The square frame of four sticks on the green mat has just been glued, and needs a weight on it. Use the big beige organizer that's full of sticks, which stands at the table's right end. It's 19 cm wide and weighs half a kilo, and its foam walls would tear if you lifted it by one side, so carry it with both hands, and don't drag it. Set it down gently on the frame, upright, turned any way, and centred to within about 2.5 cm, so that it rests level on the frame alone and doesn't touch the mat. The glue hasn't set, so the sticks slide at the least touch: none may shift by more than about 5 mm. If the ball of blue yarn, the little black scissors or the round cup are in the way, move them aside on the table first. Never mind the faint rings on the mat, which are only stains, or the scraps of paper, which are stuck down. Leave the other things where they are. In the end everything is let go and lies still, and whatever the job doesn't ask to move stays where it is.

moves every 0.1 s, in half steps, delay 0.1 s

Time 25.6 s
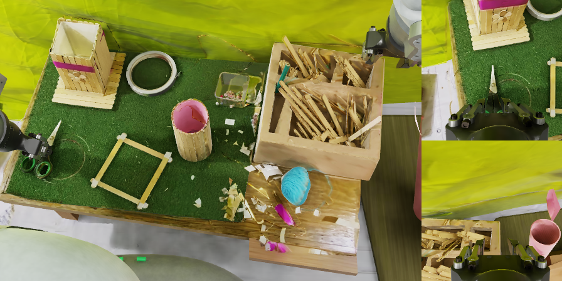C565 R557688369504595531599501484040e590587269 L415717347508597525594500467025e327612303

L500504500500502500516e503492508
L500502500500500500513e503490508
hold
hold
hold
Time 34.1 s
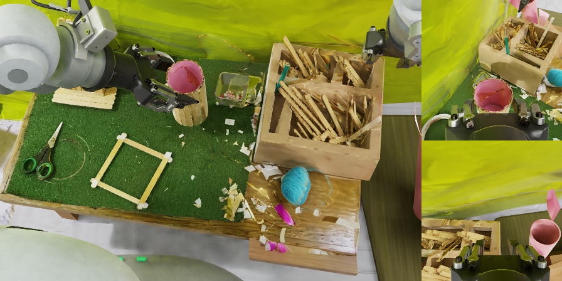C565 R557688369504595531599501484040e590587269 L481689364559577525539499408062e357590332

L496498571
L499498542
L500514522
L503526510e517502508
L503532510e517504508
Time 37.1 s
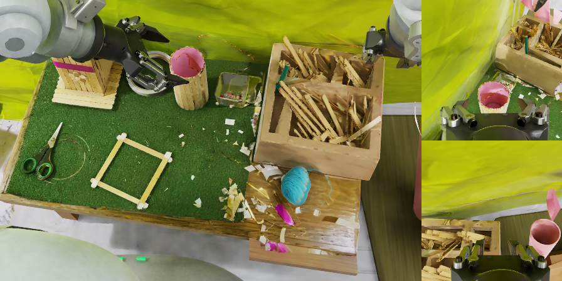C565 R557688369504595531599501484040e590587269 L476688373559577525539500408085e357587331

L530460440500516498493
L546492445500518500493
L552510446498518500490
L555508450498518498486
L557508454500518498488
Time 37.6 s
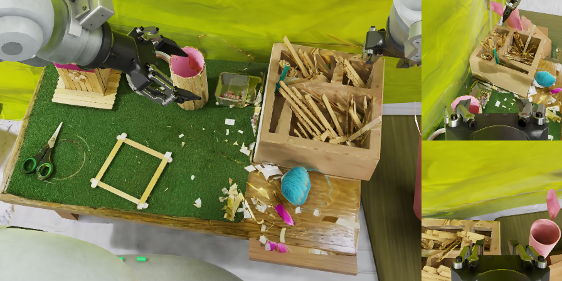C565 R557688369504595531599501484040e590587269 L486681359563576515524500403074e360582332

L556508456500518500492e551494523
L558510459500520500489e557494522
L561510465500520500490
L559510469500518500493
L563510471500520498488
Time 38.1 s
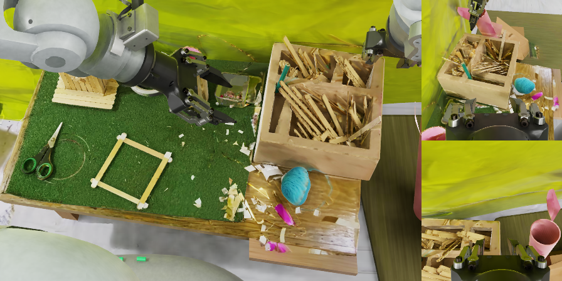C565 R557688369504595531599501484040e590587269 L500684349564576505508500400059e372582337

L565510473500520498490
L562512477500518500493
L537506488500510500500
L532504495500508498491e521524506
L533506492500510498493e523528506
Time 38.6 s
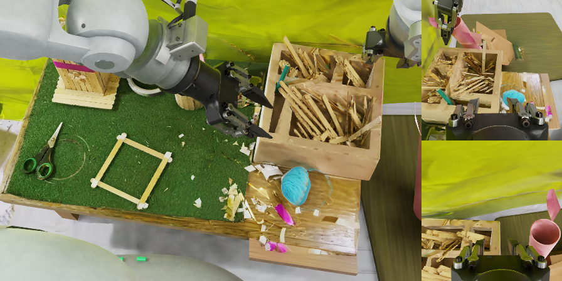C565 R557688369504595531599501484040e590587269 L513686344565576495492500400047e386585341

L537506488500512500493
L529504493500508500500
L524504495500506500500
L514504496e506522501
L512502497500504500500e502524502
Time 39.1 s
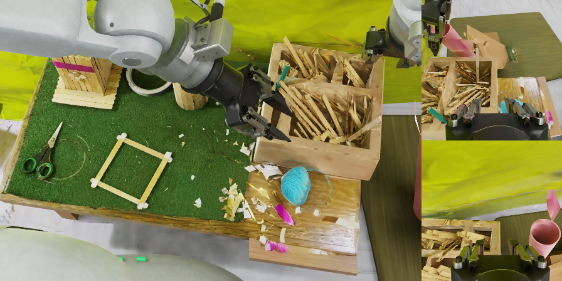C565 R557688369504595531599501484040e590587269 L521687341564576490484501401040e392588342

L512502497
L514502498500504500500
L515504494
L514504496498504498500
L508502497
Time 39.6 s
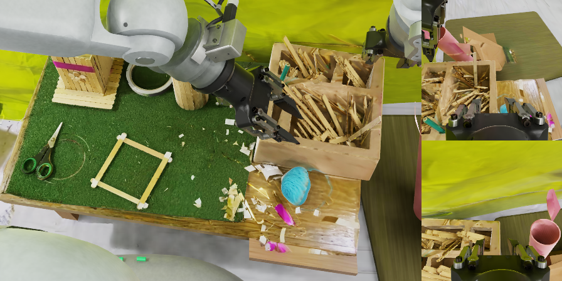C565 R557688369504595531599501484040e590587269 L523687340564576488481500402040e394591342

hold
Le496512500
Le496512500
hold
hold
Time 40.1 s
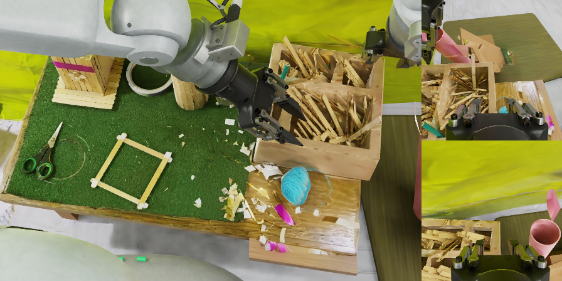C565 R557688369504595531599501484040e590587269 L524687340565575487480500402040e394593342

hold
hold
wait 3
R502510502 L504512500
R502522502 L508524499
R502526500 L510526497
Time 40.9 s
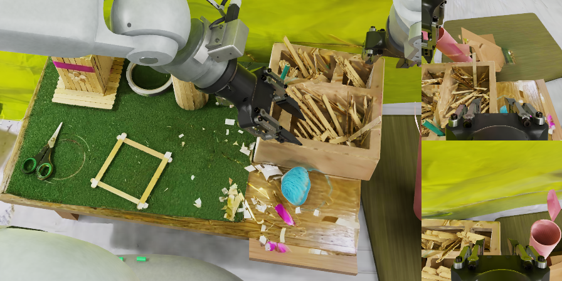C565 R557690370504595532599501484040e590587269 L524690340564575487480500402040e394594342

R502526500e494486519 L512524497
R502524502e492482521 L512522499
R504526502 L512524497e506536499
R502526500 L510522499e502538498
R502518502 L508516497
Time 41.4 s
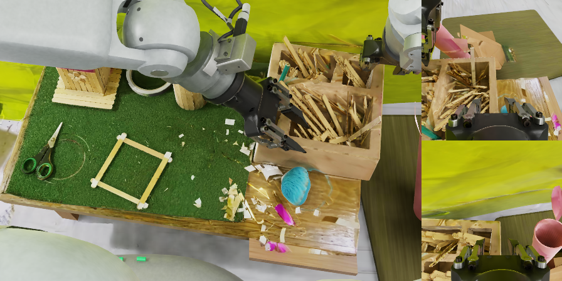C565 R557695370504595532599501484040e589584273 L527696339564575487480500402040e397599342

R502516500 L506512501
R502516502e492484519 L508514499
R500518500e490480521 L508514497
R504516500 L508514499
R502514500 L508512499e502524498
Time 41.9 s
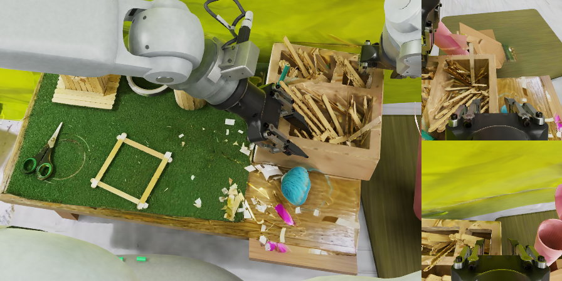C565 R557699371504595531599501484040e588582276 L528699340564575487480499402040e397603342

R502512502 L508510497e500526498
R500512500 L506508497
R502510500e490482519 L502508502
R500508500e490478519 L502508500
R504508500 L504508498
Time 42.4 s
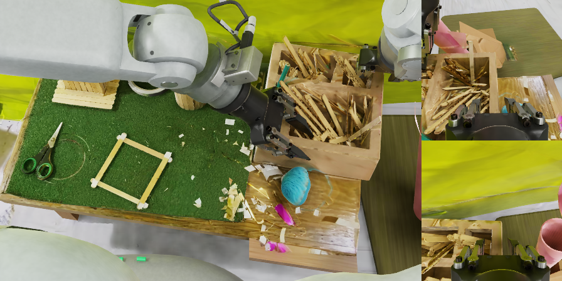C565 R557701371504595532599501484040e587581279 L528701339564575487480500402040e398607341

R502510500 L506508497
R502510502 L508508497
R500510500e490486519 L508508497
R500510500e488482519 L506508499e502520496
R502510500 L506510499e500522496
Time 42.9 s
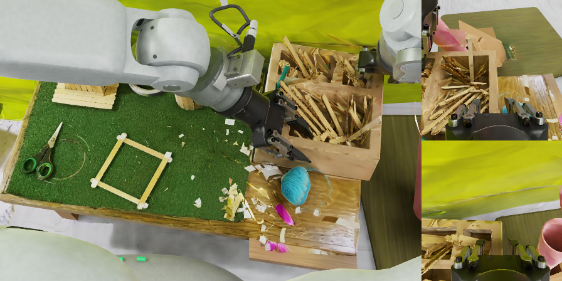C565 R557703371504595532599501484040e585579281 L529703339564575487480500402040e399608341

R504510500 L506510497
R502508500 L502506502
R502504500500502498460e493492511 L502502500502500500460
R500502500500500500460e493490511 L504500500502500500460
R500500500498500500471 L504500498500500500471
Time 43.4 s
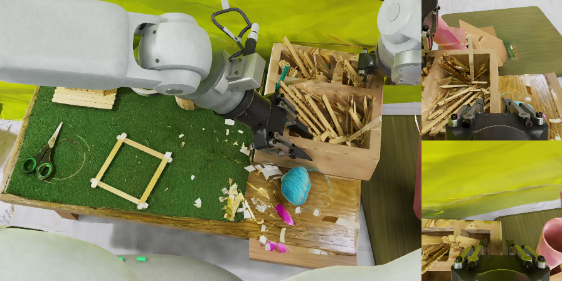C565 R557705372504595532599501483020e584577284 L530704339565575487480500402017e399611341

R504502498498500498481 L502500502500500500484
R504502498500500498481 L502500502500500500484
R504502498500500498481 L500500502500500500484
hold
hold
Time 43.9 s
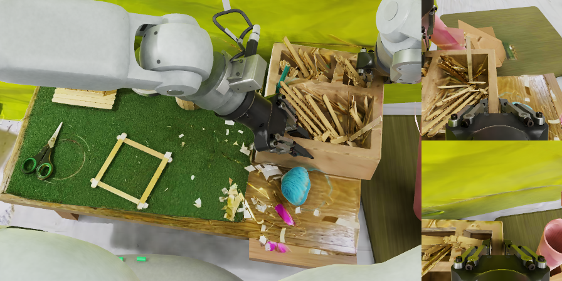C565 R557705372505595531599500483020e584576284 L530704339565575487480500402017e399611341

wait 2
R502488500 L500488502
R502476500 L500476502
R500468502 L498468504
R498468502 L498466502
R498468500e495474492 L498466502
R498476502e492470499 L498474502
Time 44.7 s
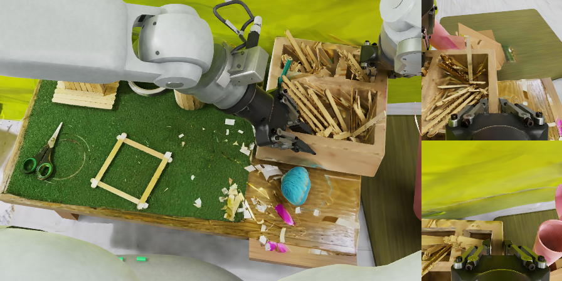C565 R558699371505595531599500483020e584574282 L530699338564575486480500402017e398608341

R498476502 L498474504
R496472502 L496470502
R496466504 L498466504
R498478502e490470499 L498476502
R498482500e486466504 L498480502
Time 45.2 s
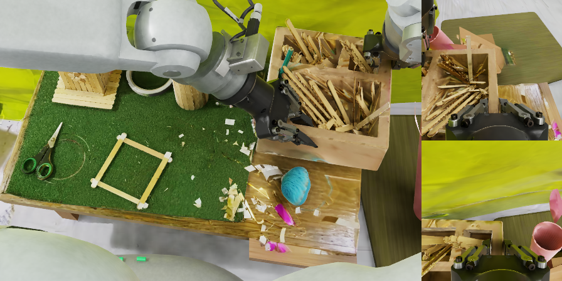C565 R558693371505595531599500483020e583569280 L530693339564575487480500402017e397605342

R498480500 L498478502
R498484504 L498482504
R496492502 L498490504e500486502
L498496502
L498496504
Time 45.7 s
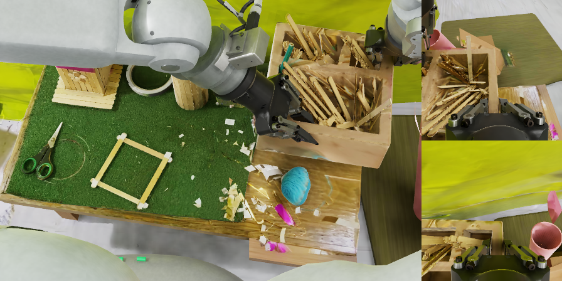C565 R558690371505595531599500483020e582565280 L530690338564575486480499402017e397602342

L500496504
L500496504
L500498502
L500498502
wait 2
R493498491 L493496491
R486496481500498500490 L488494481500498500490
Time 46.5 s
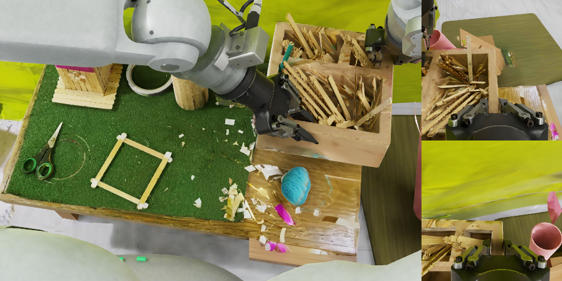C565 R557690371505595531599500483020e581565280 L530690338564575487480500402017e396602342

R483498478 L485496475
R483500476e492476497 L485496475
R483498476500498500490e488470499 L485496473500498500490e486484500
R483498474 L485494471e488482501
R481498474498498500490 L485494471
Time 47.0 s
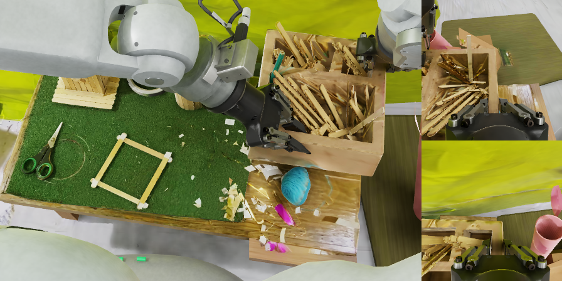C565 R553688366505595532599500485020e581561278 L526688333564576489482500402017e392600342

R483498472498498500490 L485494469500498498490
R485500477e491480495 L489496475
R483502476500498502490e488476499 L487498475e492482501
R483498476 L485496475e494476501
R479498474498498500490 L481496474500498500490
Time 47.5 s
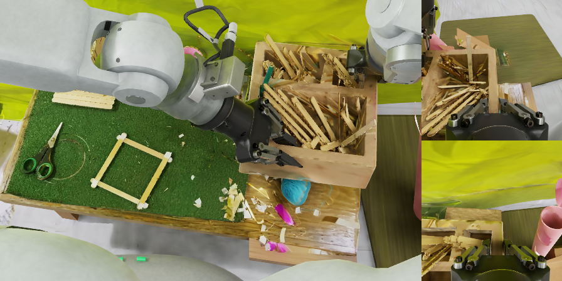C565 R549687361504595532599500487020e579558276 L522687327565575489483501401017e389598342

R479498474 L481498472
R479498474498498500490 L481498474
R479498476e492484497 L483496474498498500490e490484499
R477498474500498500490e492482499 L481498472e492480499
R482498480 L485498477
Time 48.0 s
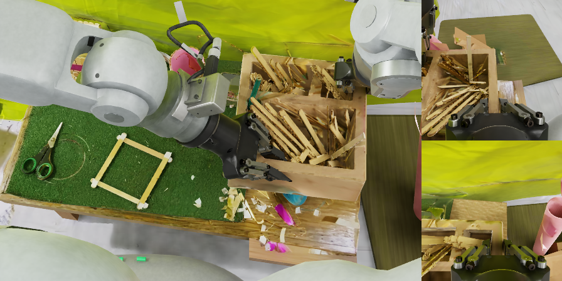C565 R544686356504595531599500488020e579555275 L518686321565575491486500401017e385595341

R480500482500498500490 L482498480500498500490
R474500485 L478498482
R472500483498498500490 L474498483
R472502485 L476500483500498498490e483480496
R472502485500496500490 L476500483e486478498
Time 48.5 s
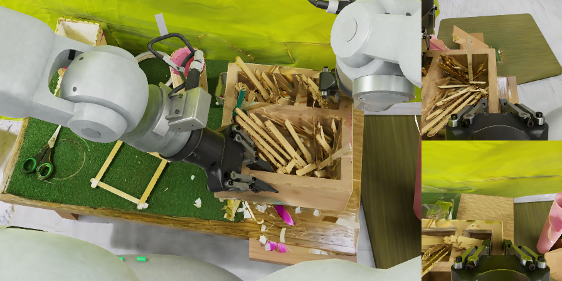C565 R538685352504595531600499490020e577553275 L513685317566575492487501401017e381593340

R470502485 L474500483
R472500485 L474500485498498500490
R474500485 L476500484
R473502491 L475502489
R469504495498498500490 L473504493
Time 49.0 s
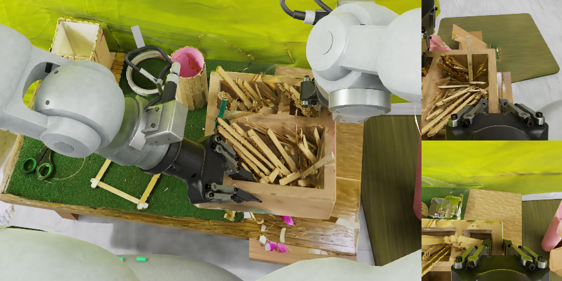C565 R531685349503595532600499491020e576553278 L506685314566575492488500401017e377590339

R468504498e500514520 L471504495500498500490e481482494
R468504498e502516520 L471504495e481480494
R467504496 L469506495
R468504498500498500490 L471504495
R468504498 L471504495498498498490
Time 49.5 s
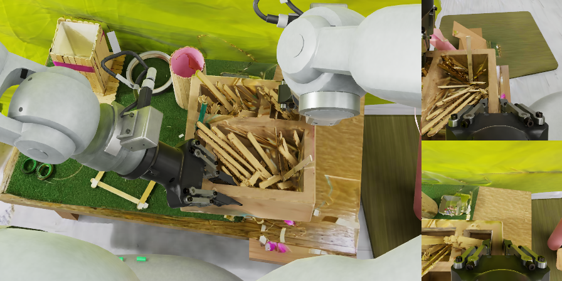C565 R524686349503595531600499492020e575555283 L499686314566575493489501401017e371588337

R470504497e498514522 L471504495
R470506497e500518520 L472504497
R470506499 L472506499e479488490
R470506501 L472506499e479488490
R468506501 L470506499
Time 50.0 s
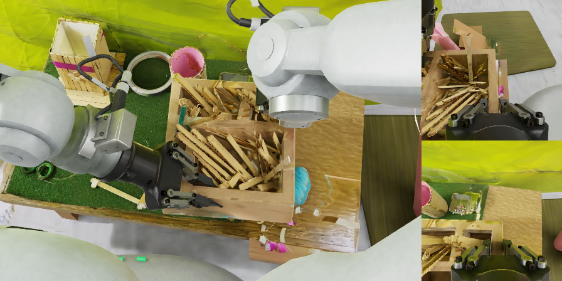C565 R517687349503595531600499493020e573557289 L492687314566574493490500401017e364587335

R468506499500498500490e497520525 L470506499500498500490
R468504501e500526522 L472504499
R470506501 L472504499
R470506501 L472504501
R470506501 L472504501
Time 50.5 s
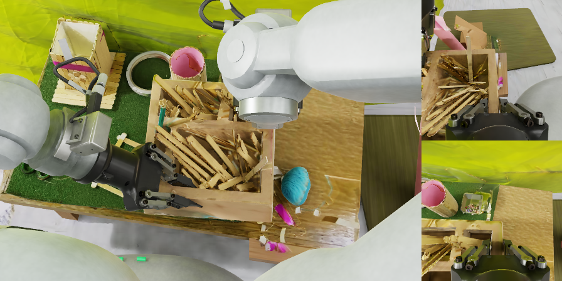C565 R509688349503595532600499494020e571560296 L485688314566575494490500400017e358586332

R470504501e497526525 L474504501
R470506501e502534522 L474504501e468508483
R468506501498498500490 L472506499500498500490e466510482
R468506501 L472506499
R470506501e492524523 L472506499
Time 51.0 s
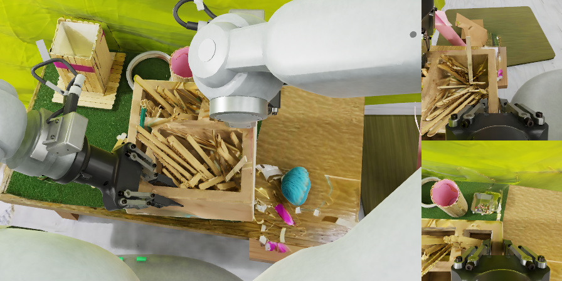C565 R502689350503595531600498495020e568564302 L478689315567574495491501400017e351586327

R470506501e500534520 L472506499
R470504501 L472506501
R468504501 L472504501498498498490
R468506501e492528521 L472506501
R468506501e498536520 L470506499
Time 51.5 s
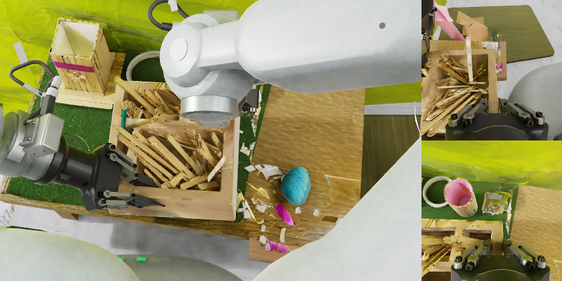C565 R495690351504595531600498495020e565568308 L471690315567574495492500400017e344585323

R468506501500500502490 L470506501
R468504501 L472506501
R470506501 L472506499e471508475
R470506501e494538519 L472506499e469510473
R470506499498498500490e500548516 L472506499498498500490
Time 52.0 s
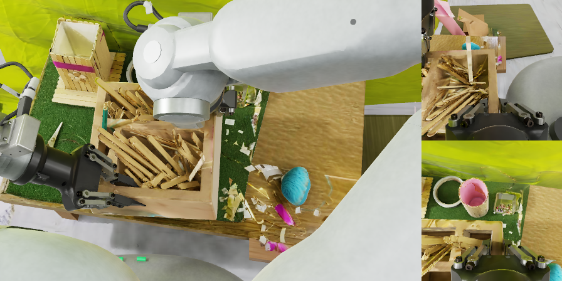C565 R487691352503595532600498496020e561574314 L464691316567574495492501400017e338585317

R470508499 L474508499
R470506501 L472508501
R470508501e488536519 L470510501
R470510501e490544517 L472512501
R472510501 L474512501500498500490
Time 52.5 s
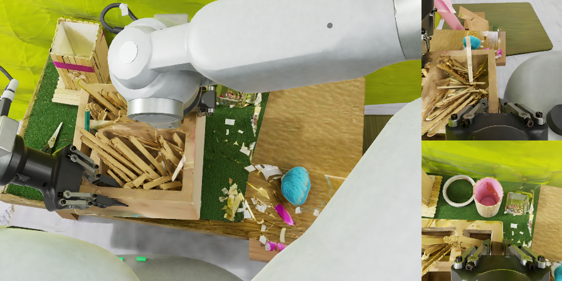C565 R481693352503595531600498497020e559581318 L458693316567574495493500400017e333586312

R474506501 L476510501
R476506501 L478508498
R484506498e497532506 L484506498
R490510499e504538502 L492510499
R494516499 L496514498
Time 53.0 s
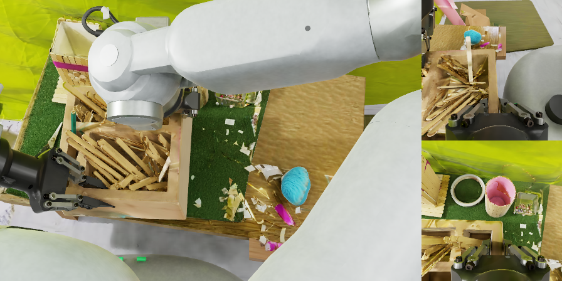C565 R475695353503595532600498497020e556587322 L452695316567574496494501400017e329586308

R496516498 L498516498e498516500
R498516498 L498516498e498516500
R496516498 L498514498
R496514498500500500490e502522500 L498514498
R498512498e504524500 L498512498
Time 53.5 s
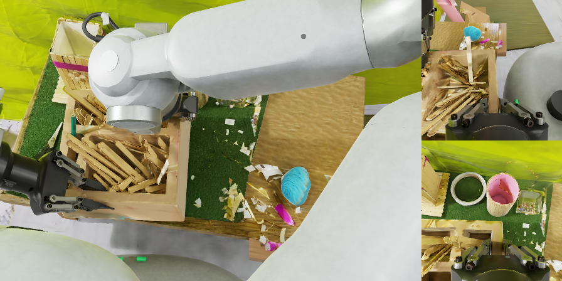C565 R475698353503595532600498497020e555591322 L452698317567574496494501400017e329588308

R498512496 L500512496
R500512496 L500510498
R500510496 L500508496
R500510496 L500510496
R500512496 L502512496
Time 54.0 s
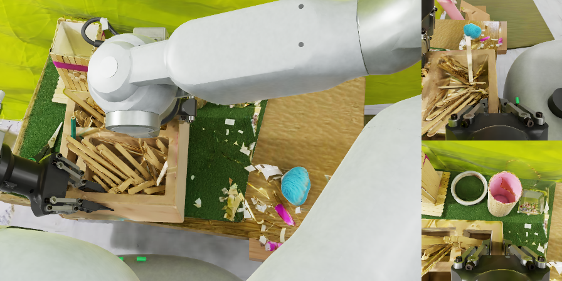C565 R474700353503595532600498497020e555594323 L451700317567574496494501400017e329589308

R502514496 L502512498
R500514496e506516497 L500512498
R500514496e506516497 L500512498
R502512496 L502512496
R502510498 L504510498
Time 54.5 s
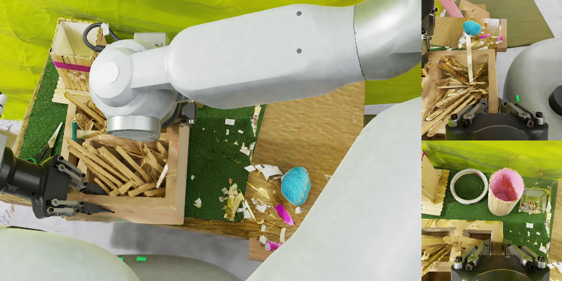C565 R474702353503595532600498497020e555596323 L451702317567574496494500400017e330590309

R502506496 L502506498
R502504496 L502504498
R500504496 L502502498
R500504496 L502502498
R500502496 L500502498
L500502498
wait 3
R500500500500500502517 L500500498500498500516
R500500500500500502517 L500500500500498500516
R500500500500498500515 L500500498500500500514
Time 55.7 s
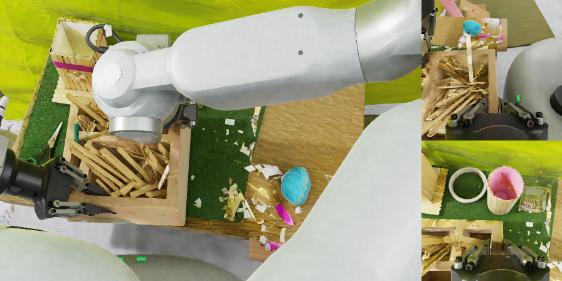C565 R474703352503595531600498497026e555597323 L451703317567574497494501400023e330591310

R498500502500498500505 L499502494
L499502494
R500498504 L500500496
hold
R500488504 L500488498
R500476502 L500476498
R500476502 L502476500
